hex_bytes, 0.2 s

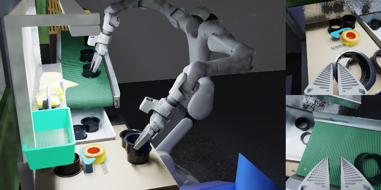R -314 577 2064, -37 93 0, -41 -16 90, 34. L -24 683 1252, -57 82 2, 4 -1 100, 12. Camera 945, 0 34 94, 100 0 0

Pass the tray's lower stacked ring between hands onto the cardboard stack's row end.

7A497A80D7B47EA843B357736B17928327EC7FAFFF
